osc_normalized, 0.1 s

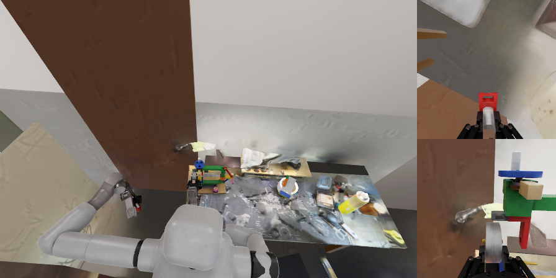R 456 72 157, 99 13 -1, 13 -99 1, 24. L 297 409 58, -6 -8 -100, -50 86 -4, 15. Camera -102 -39 1193, 65 4 -76, 8 -100 2

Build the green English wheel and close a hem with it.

[0.000, -0.003, 0.000, 0.000, 0.000, 0.000, 0.71, 0.000, 0.000, 0.000, 0.000, 0.000, 0.000, 1.00]
